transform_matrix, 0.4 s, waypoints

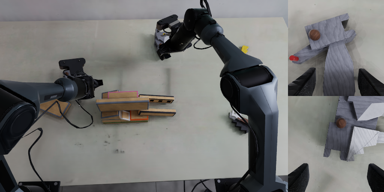R 509 -126 65, 19 22 -96, 54 -84 -8, 72. L 384 226 28, 47 34 -81, 30 -93 -22, 55. Camera 4 0 717, 44 -3 -90, -2 -100 2
right matrix: 0.820 0.541 0.189 0.509 0.502 -0.837 0.219 -0.126 0.277 -0.085 -0.957 0.065; gripper: 0.072
left matrix: 0.829 0.301 0.472 0.384 0.143 -0.929 0.341 0.226 0.541 -0.215 -0.813 0.028; gripper: 0.055

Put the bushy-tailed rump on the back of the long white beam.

right matrix: 0.825 0.529 0.199 0.512 0.489 -0.845 0.217 -0.129 0.283 -0.081 -0.956 0.069; gripper: 0.074
left matrix: 0.831 0.292 0.474 0.385 0.144 -0.935 0.324 0.225 0.538 -0.201 -0.819 0.025; gripper: 0.014
